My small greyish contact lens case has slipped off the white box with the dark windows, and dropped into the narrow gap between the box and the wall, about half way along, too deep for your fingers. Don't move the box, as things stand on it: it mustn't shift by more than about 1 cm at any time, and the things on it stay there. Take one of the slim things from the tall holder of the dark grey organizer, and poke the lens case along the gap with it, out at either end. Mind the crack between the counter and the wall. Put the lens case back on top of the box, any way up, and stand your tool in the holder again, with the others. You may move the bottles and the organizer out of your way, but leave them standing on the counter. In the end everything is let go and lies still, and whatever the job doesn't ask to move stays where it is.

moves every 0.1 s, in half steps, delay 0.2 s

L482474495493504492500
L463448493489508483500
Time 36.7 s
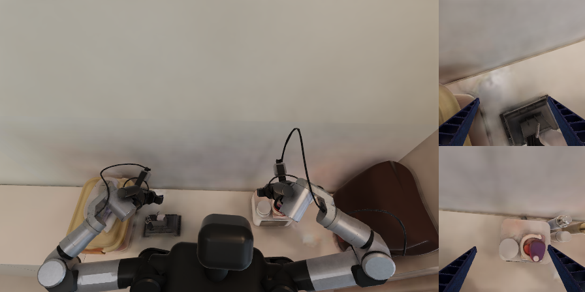C557 R553741356494583556600502509104e608694283 L420773365518583553595500467103e370720277

L446422500488508477500
L439414494484508473500
L438410497484508473500
L438410497484510473500
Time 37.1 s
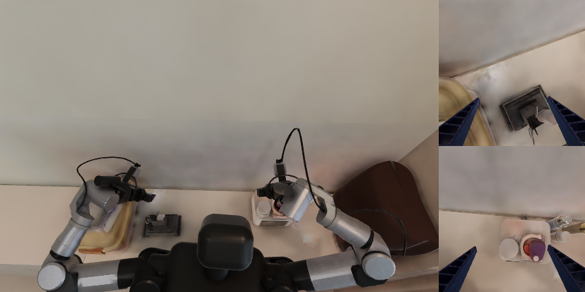C557 R553741356494583556600502509104e608694283 L413762362532585542591485461103e370721277

L444420496486508475500
L446430496486506477500
L468462498491502487500
L486488503
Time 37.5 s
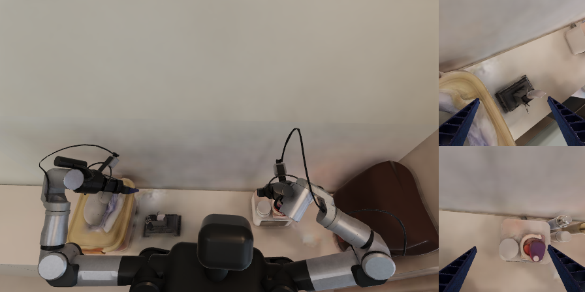C557 R553741356494583556600502509104e608694283 L401746360551581529582464456103e372714283

hold
hold
hold
Re500500498
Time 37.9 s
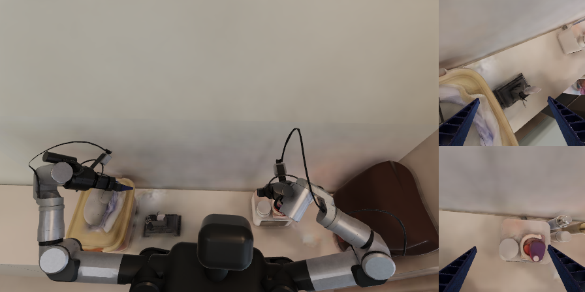C557 R553741356494583556600502509104e608694283 L399743360554580527581460457103e373711286

R504500500e502502494
R506498500502498502500e505504488
R510496499502496502500e508508479
R512498497502494502500e510510477
R510498497504494506500e512514473
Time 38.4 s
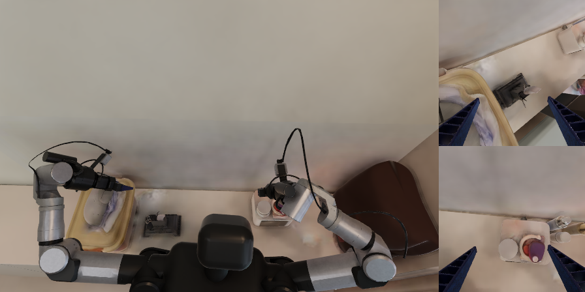C557 R554740356493582556600502510104e608695281 L399743360554580527581460457103e373711287

R508500497505492508500e514520471
R504502498505490508500e514524475
R498504498505488510500e516530477
R488506497505484514500e517536481
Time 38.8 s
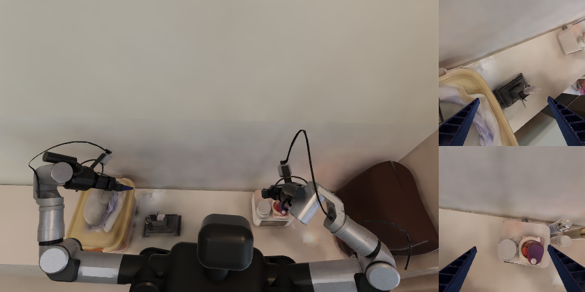C557 R556740356486580558599506515104e611698277 L399743360554580527581460457103e373711287

R480508497505480516500e517544489
R468508498505478516500e518550499
R456508497507474516500e517552509
R444508496507470518500e513552515
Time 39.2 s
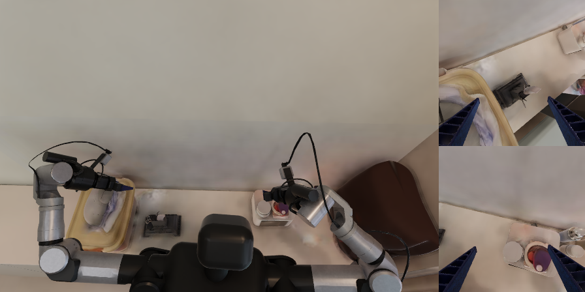C557 R553741356472576559595514528104e614706273 L399743360554580527581460457103e373711287

R435508493507468518500e510550521
R427506491507466516500e506546532
R421504488507466516500e503542538
R419502484507464514500e499536542
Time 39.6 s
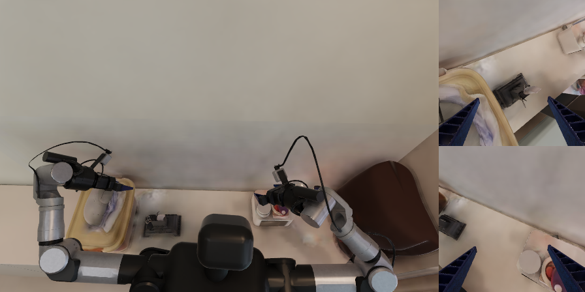C557 R542742355451568554585522548104e617716276 L399743360554580527581460457103e373711287

R420502480507464512500e495530544
R424500480507468510500e493524545
R432502477505470508500e491518543
R440502476504474506500e491514537
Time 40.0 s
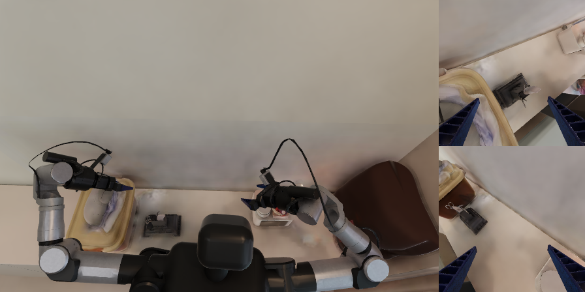C557 R526743352433560543568526569104e617723284 L399743360554580527581460457103e373711287

R450500480504480504500e490510531
R463500483504484502500e492506525
R479500490502490500500e495502514
R492502497e498500506
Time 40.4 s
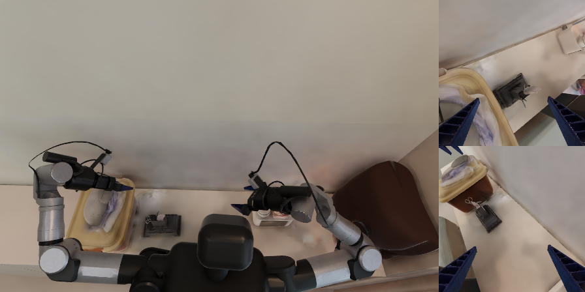C557 R515743348424556533554526580104e615726291 L399743360554580527581460457103e373711287

hold
hold
hold
hold
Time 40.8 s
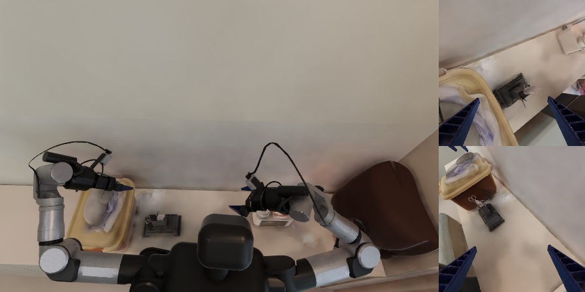C557 R513743347424556531552525582104e614727293 L399743360554580527581460457103e373711287

R496498502500500502500e498506504
R485492513501498508500e493516517
R470488526503496512500e487526537
R453486536503492514500e474534556
R431486539501488516500e461536575
R409490539501486516500e444534588
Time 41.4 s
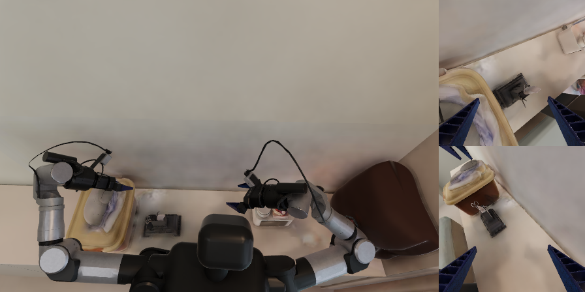C557 R509741350420551530549527583104e612730298 L399743360554580527581460457103e373711287

R386500531501482510500e425528600
R363514516500476504500e406516605
R346528499504472496500e389502602
R336546482509470487500e375488594
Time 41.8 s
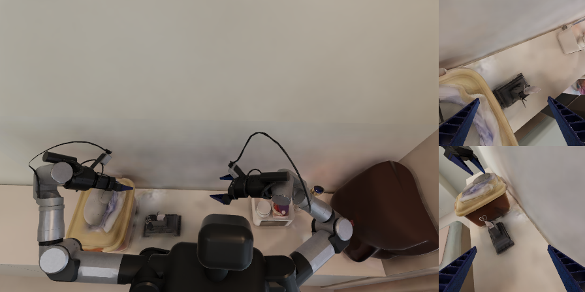C557 R488740357412543521536530588104e599736316 L399743360554580527581460457103e373711287

R335560462513470481500e365476578
R346574449518470475500e362466560
R363586440522470470500e363460544
R387590442526474470500e374460525
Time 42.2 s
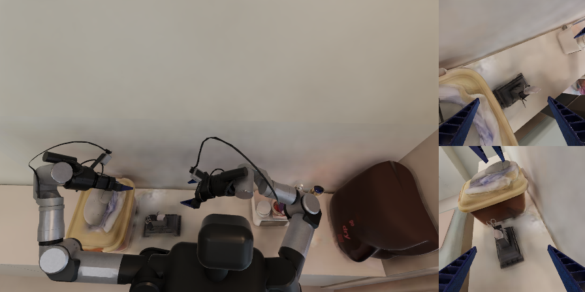C557 R455750353414551506519520596104e574734334 L399743360554580527581460457103e373711287

R412588450526478472500e389464512
R437578461524482476500e408470501
R460560475521486480500e432476497
R479536488513492487500e460486497
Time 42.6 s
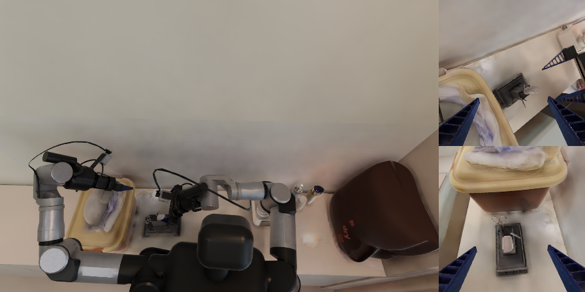C557 R433768342425566502503501600104e550727339 L399743360554580527581460457103e373711287

R492514499506498496500e484494499
hold
hold
hold
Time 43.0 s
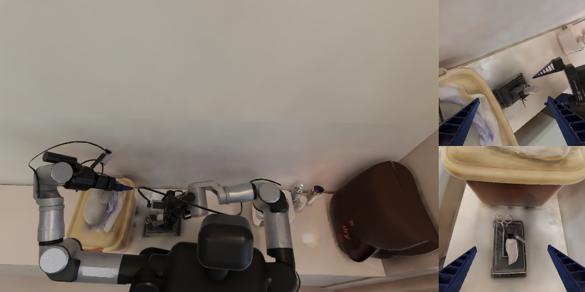C557 R429774339430571504498493600104e541724339 L399743360554580527581460457103e373711287

hold
R502506500500500500460
R502512500500500500460
R502516500500500500460
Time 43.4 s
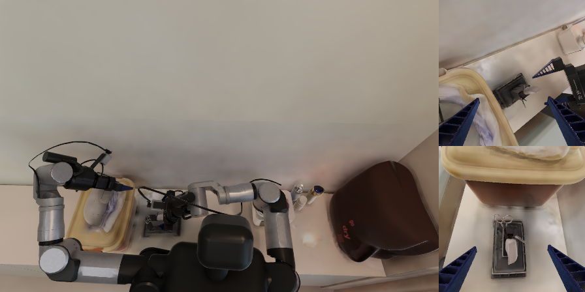C557 R429774339430571504498493600097e541725339 L399743360554580527581460457103e373711287

R500514500498500500474
R500512498498502500486
R500512498500502500495
R500512496
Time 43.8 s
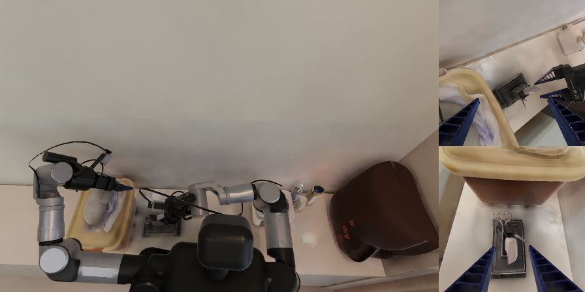C557 R429776340430571504499493600048e542726339 L399743360554580527581460457103e373711287

R500512496
R500510496
R500510496
R500510496
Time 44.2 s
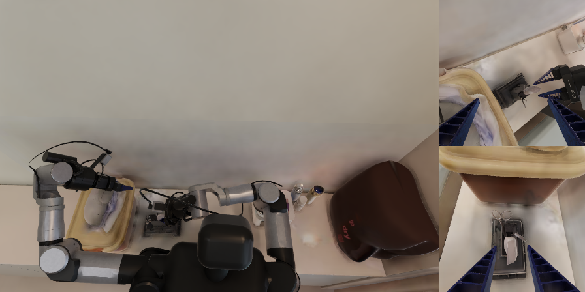C557 R429778340430571505499492600046e542726339 L399743360554580527581460457103e373711287

R500510498e502494500
R500510498e502492500
R502508500
R500508500
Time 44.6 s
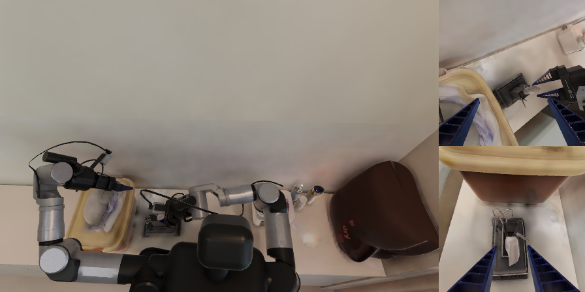C557 R429780339430571504499493600046e542727339 L399743360554580527581460457103e373711287

R500508500
R500510500
R500506498
hold
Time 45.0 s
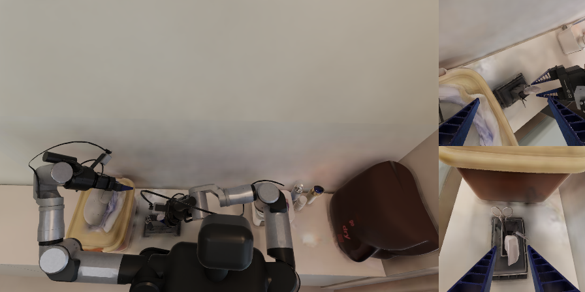C557 R429781339430571505499492600046e542726339 L399743360554580527581460457103e373711287

hold
hold
R500502498498502502460
R500502498498502502460
R502502500500500500468
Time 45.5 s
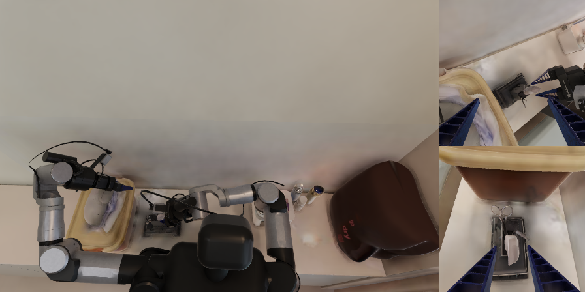C557 R429782339430571505499493600039e542727339 L399743360554580527581460457103e373711287

R500500502500500500486
R500500502500500500486
R500500502500500500486
R500468502
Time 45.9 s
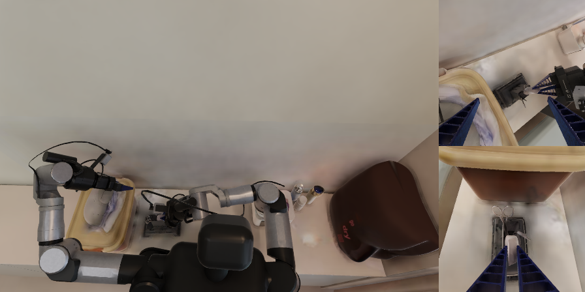C557 R429782339429571504499493600015e542727339 L399743360554580527581460457103e373711287

R500436502
R496404502
R496396502
R493406509502504502490
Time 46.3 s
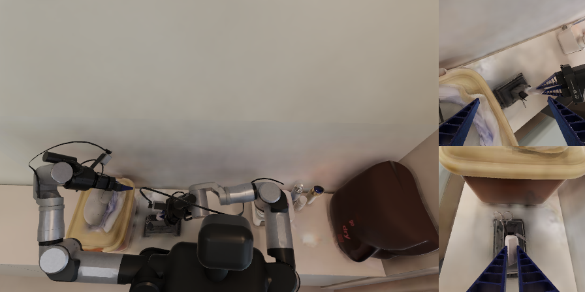C557 R430774339430571504499494600015e542723339 L399743360554580527581460457103e373711287

R489420515502508502490
R493456509
R496482502
hold
